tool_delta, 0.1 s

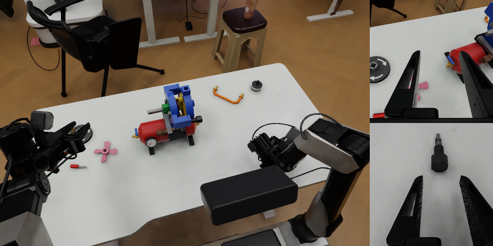R 388 770 446, 62 40 67, 74 -2 -67, 40. L -293 557 376, 26 31 91, 96 -19 -21, 42. Camera 805, 0 82 57, 100 0 0

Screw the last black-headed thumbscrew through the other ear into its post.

R499501507500499500501 L500499498500500499501
